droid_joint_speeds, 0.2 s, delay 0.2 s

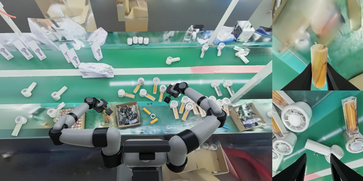R joints -72 54 -79 -88 -32 -17 -58, 483 -260 139, 20 -16 -97, 60 80 -1, 39. L joints -49 76 -64 -107 -25 -12 -61, 372 307 80, 0 1 -100, -80 61 0, 22. Camera -100 47 1196, 51 -1 -86, -1 -100 1

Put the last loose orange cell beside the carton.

[0.00, 0.00, 0.00, 0.00, 0.00, 0.00, 0.00, 0.55, -0.10, 0.08, 0.01, -0.07, 0.10, -0.03, -0.08, 1.00]
